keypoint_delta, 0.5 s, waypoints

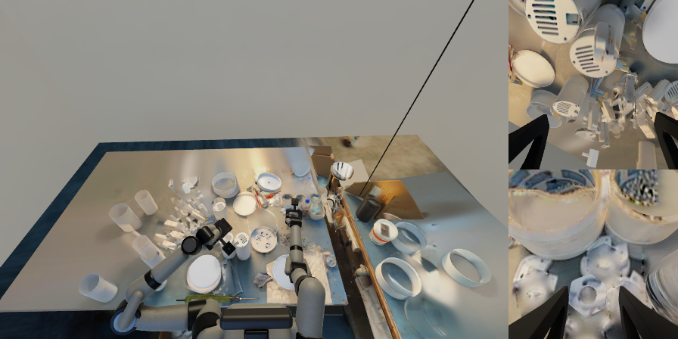R 233 1209 747, 9 70 71, 99 -1 -12, 41. L -187 917 447, -1 94 35, -72 23 -65, 89. Camera 1234, -2 72 69, 100 2 0

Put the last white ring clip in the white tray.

R499515500491499500501501500
